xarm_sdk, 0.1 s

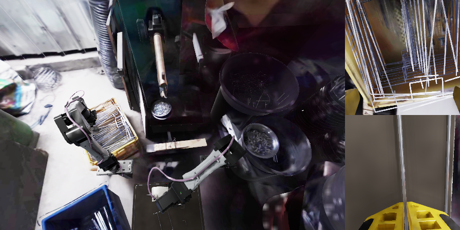R -161 -8 439, 2 26 -97, 100 1 2, 3. L 275 458 398, -2 -1 -100, 96 29 -2, 94. Camera -197 -32 1355, 47 -2 -88, -6 -100 -1
right.set_servo_cartesian([-161.2, -8.0, 439.1, 178.7, -15.0, 90.8])
right.set_gripper_position(30)
left.set_servo_cartesian([274.7, 458.0, 397.6, -178.9, 0.6, 106.8])
left.set_gripper_position(842)

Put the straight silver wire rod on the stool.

right.set_servo_cartesian([-173.2, 4.1, 426.0, 179.6, -17.4, 90.5])
right.set_gripper_position(0)
left.set_servo_cartesian([274.7, 457.9, 397.5, -178.9, 0.6, 106.8])
left.set_gripper_position(849)
